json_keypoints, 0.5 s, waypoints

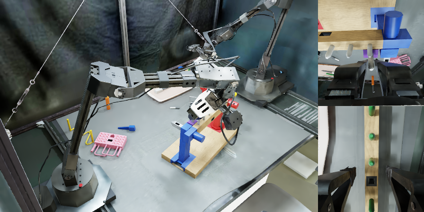R 253 -338 33, 26 3 -97, 12 -99 0, 44. L -96 73 194, 46 9 -88, -17 99 1, 9. Camera -573 586 755, 63 -49 -60, -62 -79 0
{"right": {"points": [222.6, -342.2, 148.9, 249.3, -306.6, 33.0, 257.2, -369.9, 32.9]}, "left": {"points": [-151.9, 62.3, 300.4, -98.9, 87.1, 194.6, -94.0, 58.4, 194.3]}}

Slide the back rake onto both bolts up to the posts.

{"right": {"points": [224.7, -344.0, 135.8, 252.1, -308.4, 20.0, 259.5, -372.0, 19.9]}, "left": {"points": [-152.0, 62.5, 300.0, -98.0, 82.7, 194.3, -94.6, 63.0, 194.1]}}
